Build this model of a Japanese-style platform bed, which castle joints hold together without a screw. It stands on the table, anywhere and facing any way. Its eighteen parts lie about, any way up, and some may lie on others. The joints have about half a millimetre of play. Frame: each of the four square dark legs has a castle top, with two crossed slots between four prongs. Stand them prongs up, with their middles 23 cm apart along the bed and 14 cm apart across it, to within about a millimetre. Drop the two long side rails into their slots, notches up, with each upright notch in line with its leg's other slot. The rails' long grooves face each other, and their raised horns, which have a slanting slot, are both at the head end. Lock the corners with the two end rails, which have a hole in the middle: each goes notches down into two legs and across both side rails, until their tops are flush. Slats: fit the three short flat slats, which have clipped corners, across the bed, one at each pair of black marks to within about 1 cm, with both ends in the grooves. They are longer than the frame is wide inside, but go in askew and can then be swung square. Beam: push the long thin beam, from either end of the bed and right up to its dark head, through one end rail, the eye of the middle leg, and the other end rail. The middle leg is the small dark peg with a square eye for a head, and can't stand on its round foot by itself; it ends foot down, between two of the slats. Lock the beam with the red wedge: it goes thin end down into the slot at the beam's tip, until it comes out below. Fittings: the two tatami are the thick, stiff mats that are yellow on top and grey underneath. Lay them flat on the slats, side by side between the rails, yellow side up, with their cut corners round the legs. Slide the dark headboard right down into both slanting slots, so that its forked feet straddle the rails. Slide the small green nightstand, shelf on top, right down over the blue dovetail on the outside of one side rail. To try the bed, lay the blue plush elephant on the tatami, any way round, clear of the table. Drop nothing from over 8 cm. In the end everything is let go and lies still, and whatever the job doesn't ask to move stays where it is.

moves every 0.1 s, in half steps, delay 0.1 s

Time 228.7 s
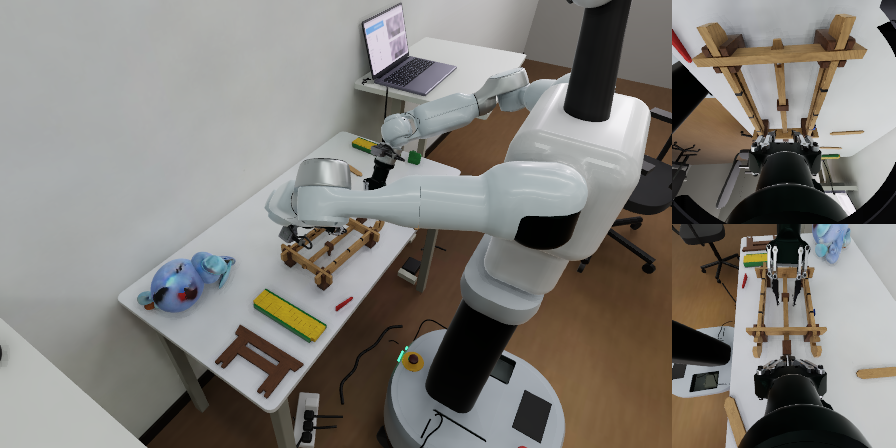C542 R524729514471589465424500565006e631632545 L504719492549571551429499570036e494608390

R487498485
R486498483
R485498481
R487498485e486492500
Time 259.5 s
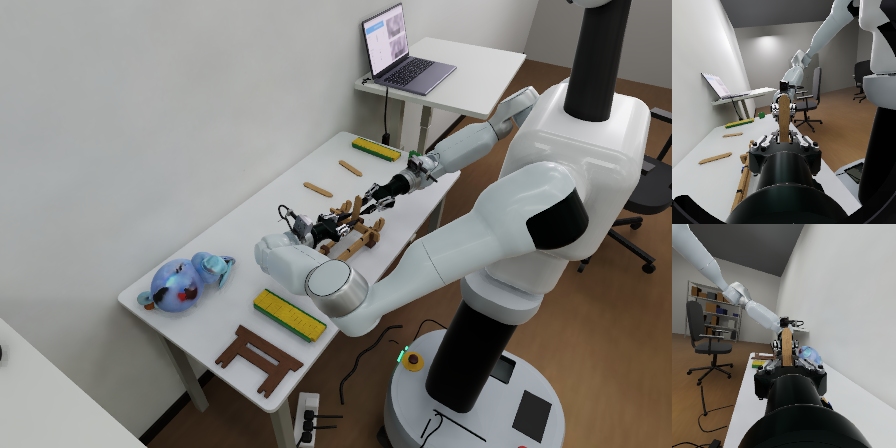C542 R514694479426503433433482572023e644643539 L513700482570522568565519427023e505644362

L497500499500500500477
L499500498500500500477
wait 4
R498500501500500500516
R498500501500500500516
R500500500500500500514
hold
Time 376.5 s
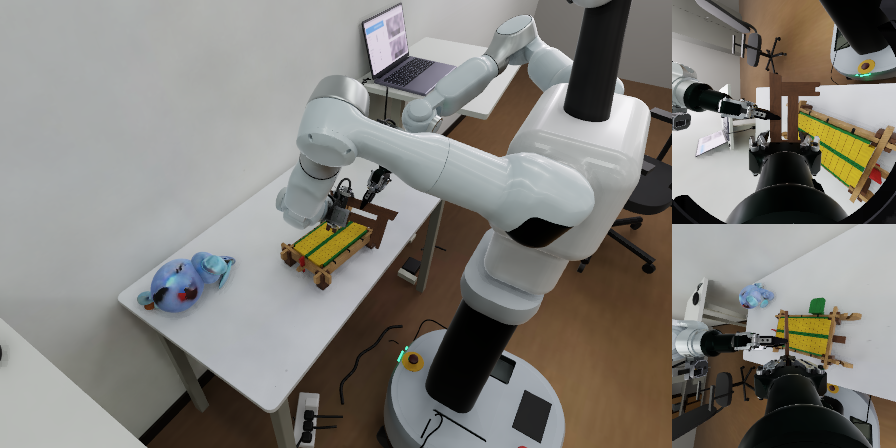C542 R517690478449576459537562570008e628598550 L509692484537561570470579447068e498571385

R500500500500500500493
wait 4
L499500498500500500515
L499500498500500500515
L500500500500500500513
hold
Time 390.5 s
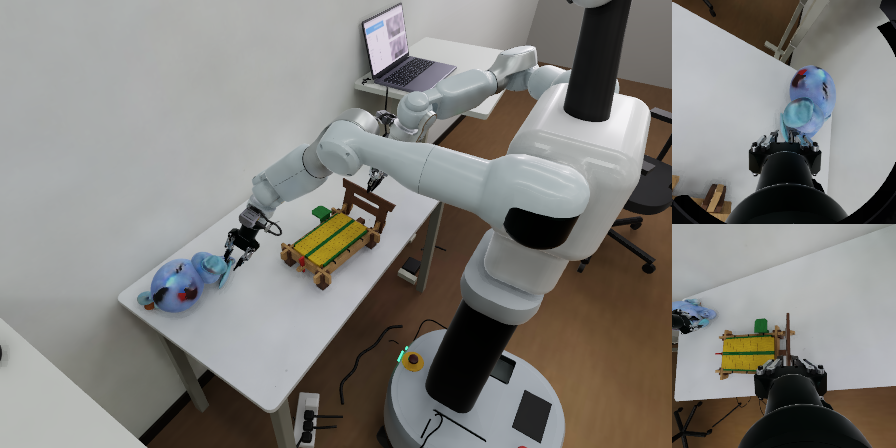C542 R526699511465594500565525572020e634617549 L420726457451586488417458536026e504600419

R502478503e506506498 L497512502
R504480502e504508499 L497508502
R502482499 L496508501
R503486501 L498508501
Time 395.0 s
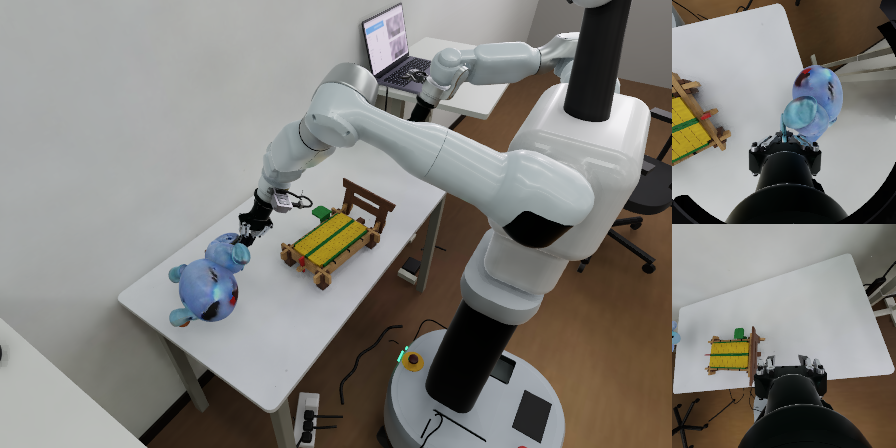C542 R550682541465593499565525572059e667607545 L433700450452587489422452460005e501573401

Re498490501 L496496498
Re498490501 L495496496
L496498498
hold
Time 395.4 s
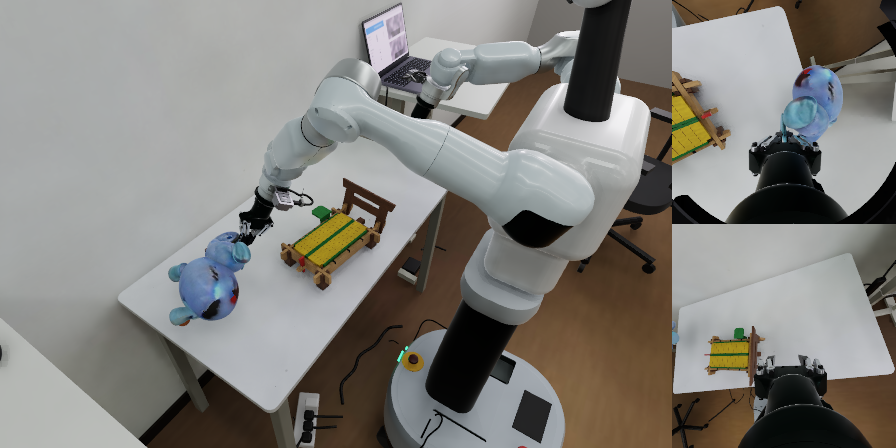C542 R550682541465594499565525572059e667606545 L433699450452587488423451459005e502572402

hold
hold
hold
hold
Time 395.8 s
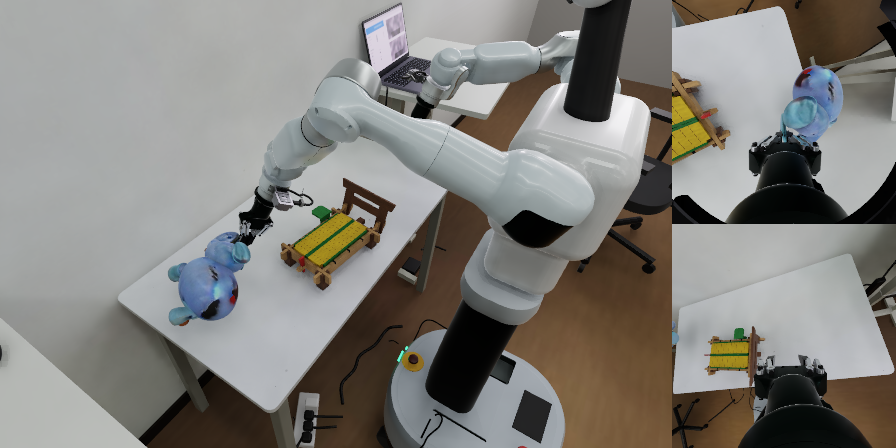C542 R550682541465593500565525572059e667606545 L433699450452587488423451460005e502572402

hold
L518496491502484496495
L537494480503468493495
L548494482504462492495
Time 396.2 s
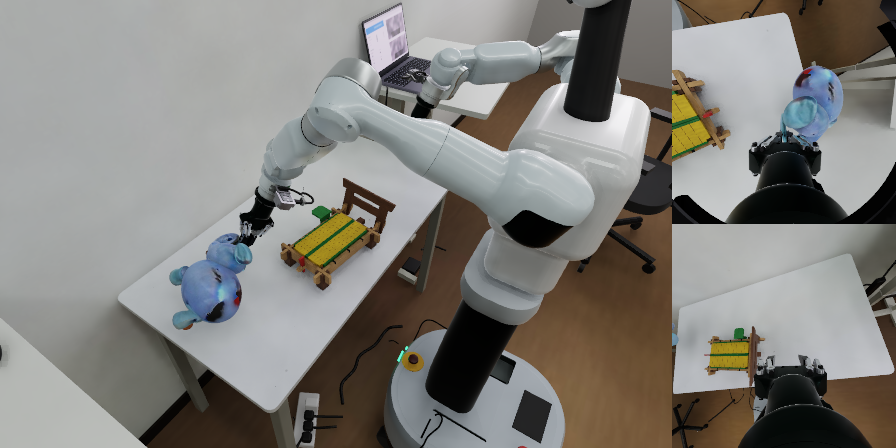C542 R550682541465593500565525572059e667605545 L434699448453587486425452456005e502571402

L549496484504462492495
L548496485504464492495
L545494484504464492495
L545494484504462492495
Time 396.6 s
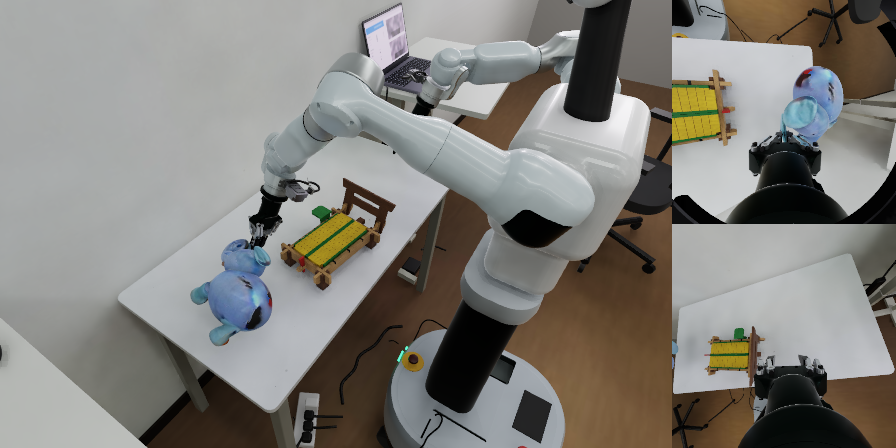C542 R550682541465593499565525572059e667605545 L444698443465590475440458432005e503570402

L546494486503462493495e492506481
L542494487503464493495e488512475
L544498490506462491495
L539498490506462491495
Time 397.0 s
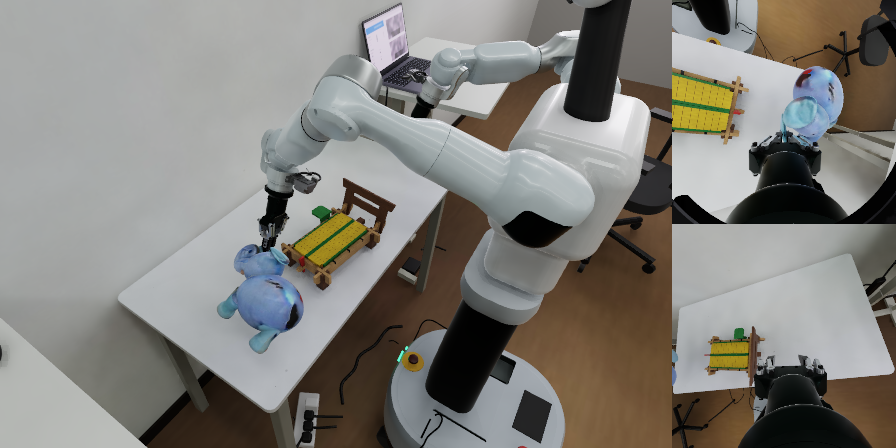C542 R550682541465593499565525572059e667605545 L453697439477592469459462417005e502570400

L536494493506462494495
L533492492506462494495e485516471
L535494495504462492495e483518468
L535500498506460491495
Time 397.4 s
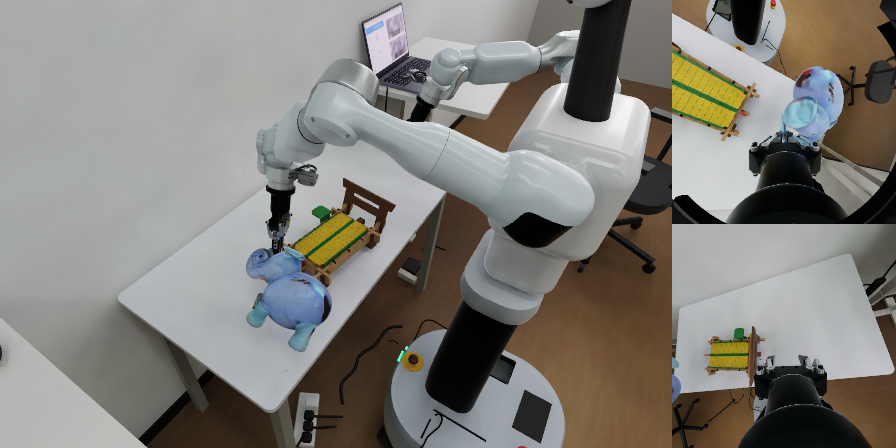C542 R550682541465593499565525572059e667605545 L460695437490594467482466408005e501571397

L536498503504460492495
L530496502504460492495
L528496503504462492495
L525496505504462492495
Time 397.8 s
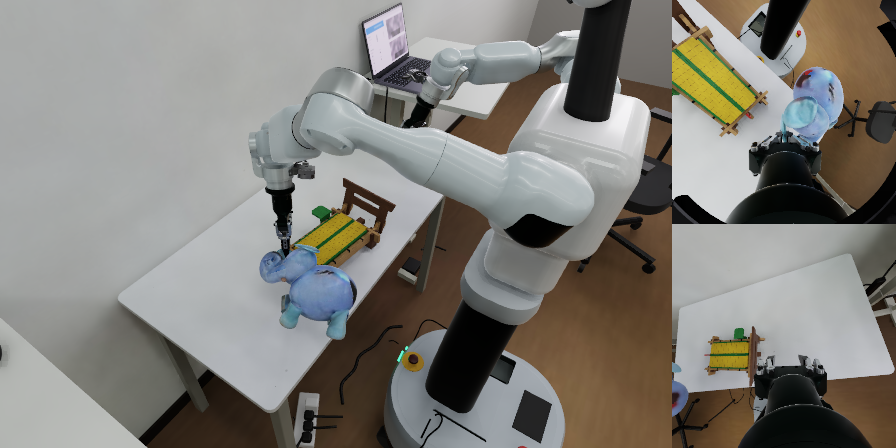C542 R550682541465593499565525572059e667605545 L467694436505595469507469405005e499573393

L524496508506462491496
L522496512506460491496
L521496513504460492496e501498497
L518496517504462492496e501496502
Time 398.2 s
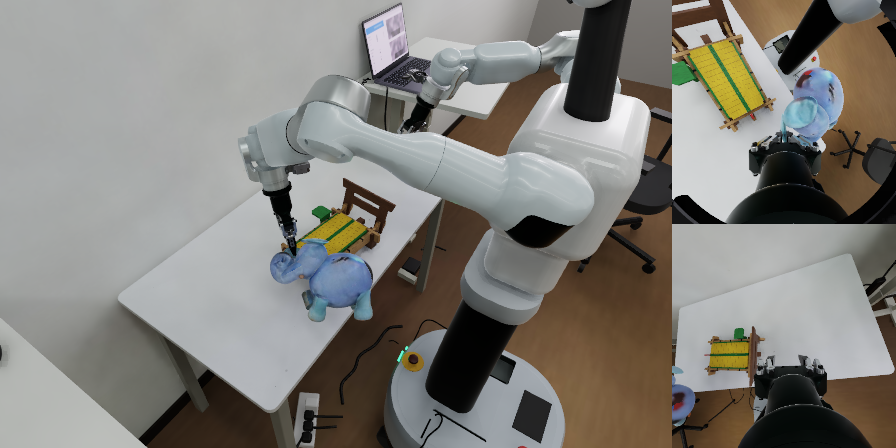C542 R550682541465593499565525572059e667605545 L472693438519595476532471410005e498574390

L513494515503462493496
L512494518503460493496
L512496521504460492496
L512496525504462492496
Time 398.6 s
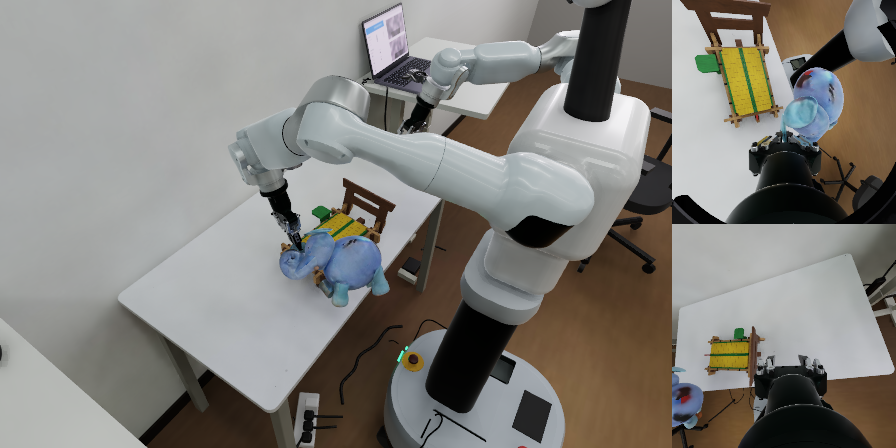C542 R550682541465593499565525572059e667605545 L475692441529595485555471422005e498574389

L512496528504462492496
L511496531506460491496
L507496532506460491496
L502496532504460492496e497504492
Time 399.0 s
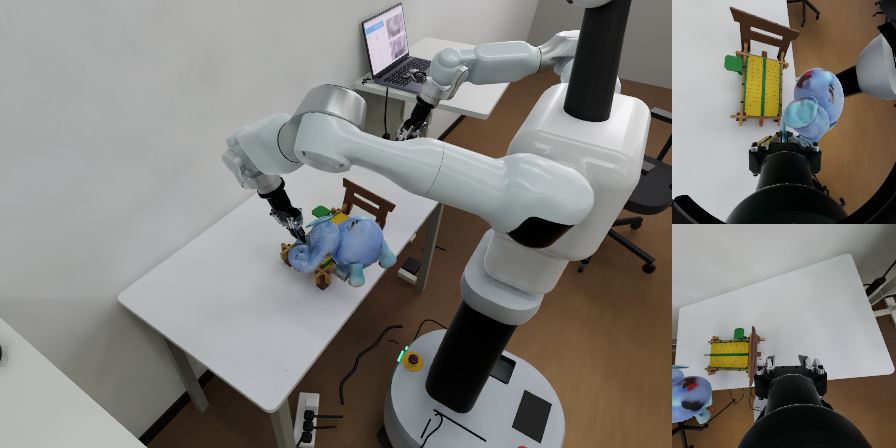C542 R550682541465593499565525572059e667605545 L477691446536593495571469436005e497576387

L503496537504462492496e497504492
L501496533503462493496
L501494538504460492496
L502494539506462491496
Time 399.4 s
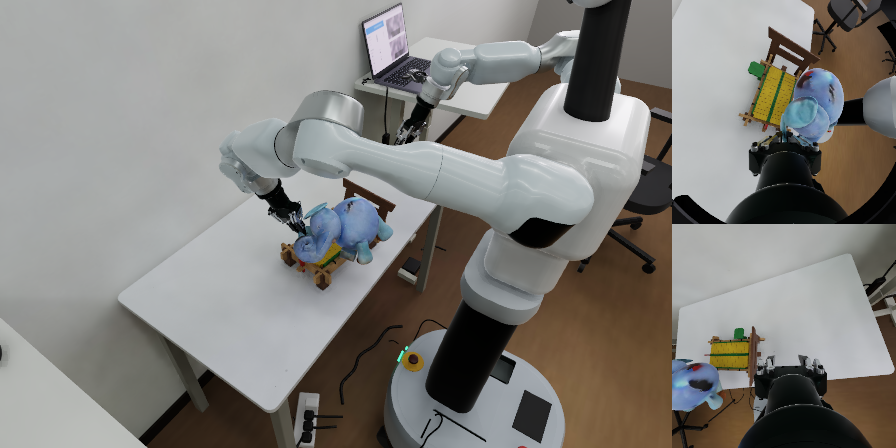C542 R550682541465593499565525572059e667605545 L477690452540591508584467458005e496577384

L503496541506462491496
L504498538504462492496
L506498537504462492496
L506516537504466492496e499506498
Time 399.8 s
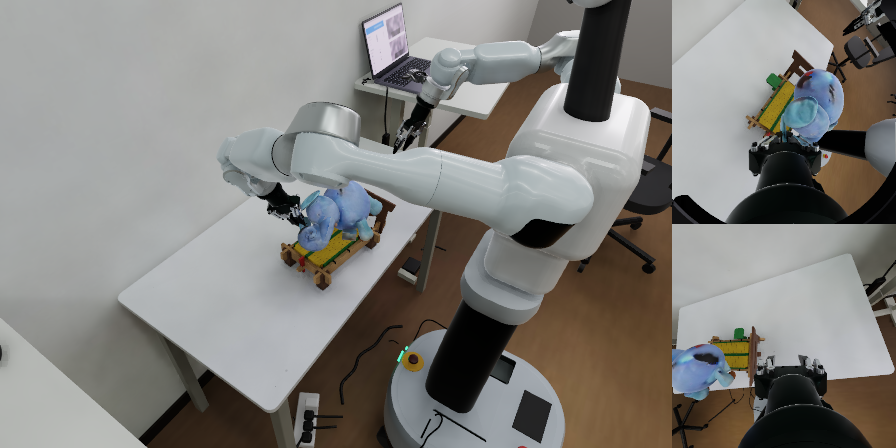C542 R550682541465593499565525572059e667605545 L477689461540589525592463485004e495579380

L507536532504472492496e499512513
L506534513499486496496
L506532501
L505530504
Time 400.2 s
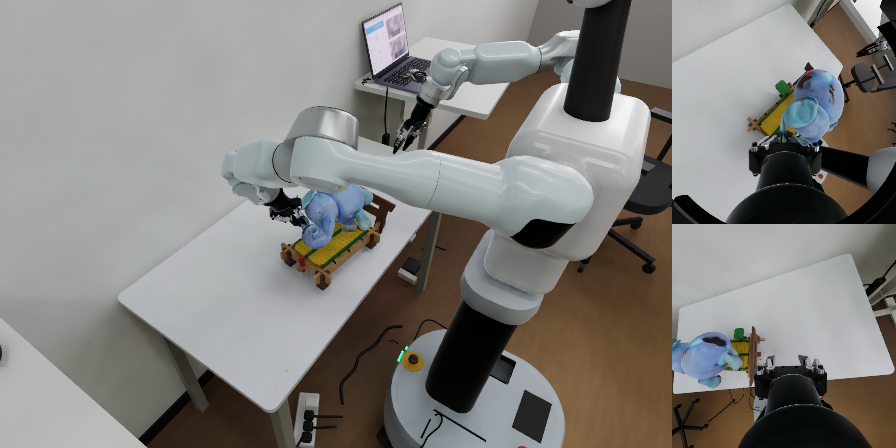C542 R550682541465593499565525572059e667605545 L477694465538587532592460499004e495581381

L504532502e502504528
L503526505e504496531
L498522501
L498518501
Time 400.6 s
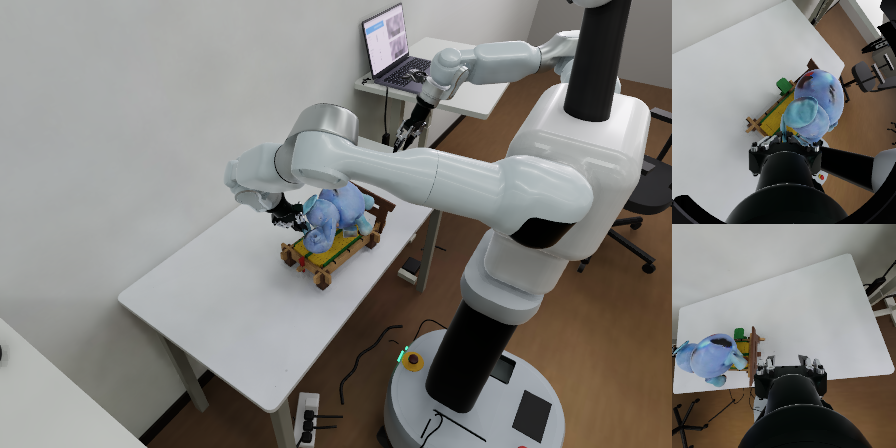C542 R550682541465593499565525572059e667605545 L478700466539586532591459499004e495582385

L503518501
L504516502
L502516503e504498524
L502512503e505494525
